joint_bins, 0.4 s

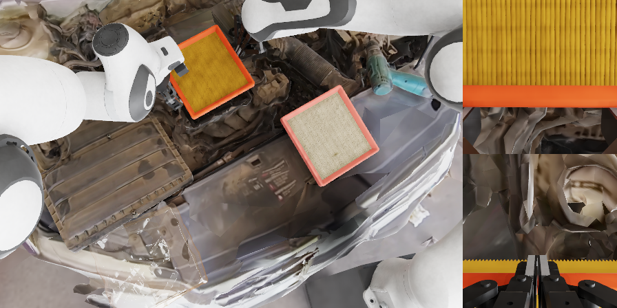R joints -7 37 26 -99 1 142 37, 672 -140 127, 9 31 -95, -93 -32 -20, 1. L joints -25 29 -3 -115 -10 164 9, 606 68 94, 27 -22 -94, -92 -33 -19, 85. Camera 39 16 896, 39 -8 -92, -20 -98 0

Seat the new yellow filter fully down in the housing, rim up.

129 133 127 121 128 143 127 0 127 136 129 124 129 142 129 255
